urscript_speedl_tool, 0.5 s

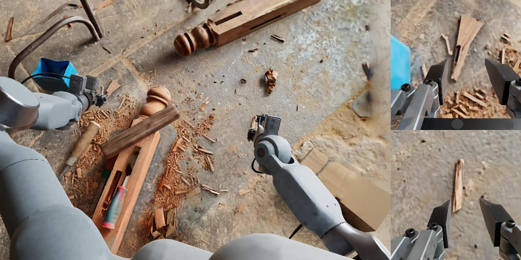R 222 1138 395, 4 87 50, 99 5 -16, 34. L -346 1122 532, 9 84 54, 97 5 -25, 42. Camera 1199, 0 94 33, 100 0 0

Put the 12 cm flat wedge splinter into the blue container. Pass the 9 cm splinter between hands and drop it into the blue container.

speedl(in_tool([-0.003, -0.019, 0.026, 0.00, 0.00, 0.00]), a=5) # right
rq_move(170) # right
speedl(in_tool([-0.015, -0.018, 0.033, 0.03, 0.04, -0.05]), a=5) # left
rq_move(151) # left
